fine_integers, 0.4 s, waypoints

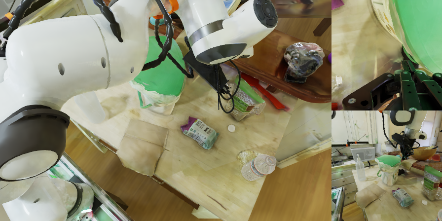R 614 -87 245, 9 41 -91, -5 91 40, 0. Camera 176 -306 840, 35 28 -89, 64 -77 1
61356,-8745,24549,-509,29787,6329,0

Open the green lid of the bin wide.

63880,-9228,19718,-3143,30027,10053,3
